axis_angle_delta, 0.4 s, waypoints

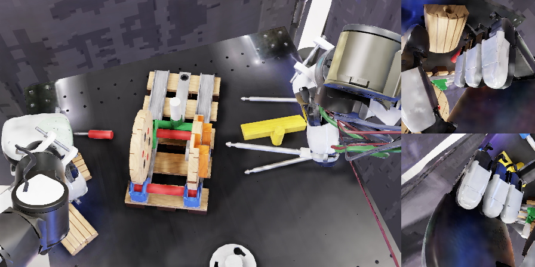R 408 -173 109, -34 35 -87, -81 36 46, 11, tips 33 87 68, 33 51 74, 25 75 6, 39 75 -6, 52 74 -22. L 532 190 14, 7 -25 -96, 97 23 1, 46, tips 22 -103 71, 21 -32 74, 23 -72 9, 39 -70 -3, 56 -67 -12. Camera 171 74 698, 47 -14 -87, -29 -96 0

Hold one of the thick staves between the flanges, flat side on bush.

right gripper: 0.0; thumb: 0.0 0.0 0.0; index: 0.0 0.0 0.0
left position: -0.9 -5.4 13.3; rotation: 0.00 0.35 -0.94 13.2; gripper: 0.0; thumb: 0.0 0.0 0.0; index: 0.0 0.0 0.0
